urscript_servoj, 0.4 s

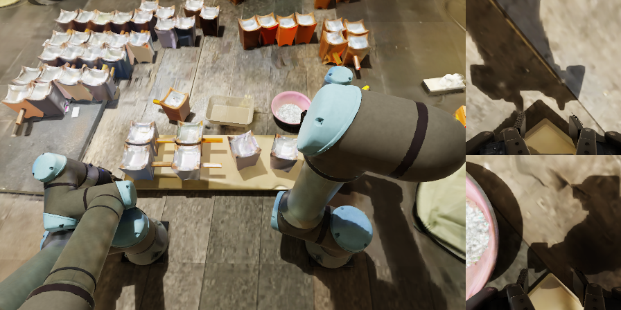R joints 72 -88 134 -134 -89 -153, 402 -292 44, -3 2 -100, -71 -70 0, 55. L joints 103 -127 164 -137 -107 57, 183 406 41, 23 -23 -95, 71 71 0, 55. Camera -185 -5 937, 49 2 -87, 2 -100 -1
servoj([1.2519, -1.5406, 2.3357, -2.3433, -1.5544, -2.6621]) # right
rq_move(93) # right
servoj([1.7971, -2.2176, 2.8541, -2.3912, -1.8595, 0.9977]) # left
rq_move(95) # left

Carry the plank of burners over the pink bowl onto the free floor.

servoj([1.2517, -1.5288, 2.3420, -2.3612, -1.5541, -2.6617]) # right
rq_move(94) # right
servoj([1.7982, -2.1914, 2.8669, -2.4289, -1.8595, 0.9987]) # left
rq_move(94) # left
